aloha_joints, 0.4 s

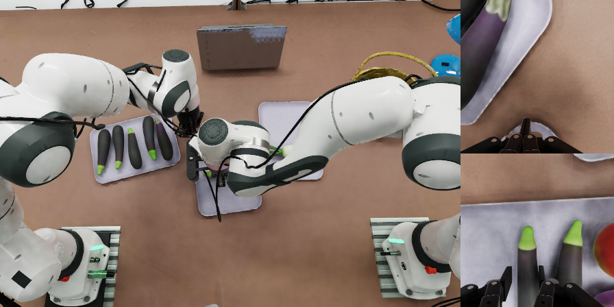R joints 45 40 25 -103 -26 137 -9, 244 76 36, 0 -1 -100, 100 6 0, 36. L joints -38 26 -1 -122 -14 136 -83, 384 176 28, -24 1 -97, 78 -60 -20, 0. Camera -28 45 1025, 32 0 -95, -2 -100 0
[-0.657, 0.462, -0.016, -2.132, -0.239, 2.381, -1.441, 0.00, 0.781, 0.704, 0.444, -1.804, -0.450, 2.392, -0.154, 0.41]

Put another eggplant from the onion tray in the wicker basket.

[-0.658, 0.478, -0.015, -2.125, -0.237, 2.386, -1.443, 0.00, 0.785, 0.749, 0.437, -1.776, -0.463, 2.421, -0.171, 0.00]
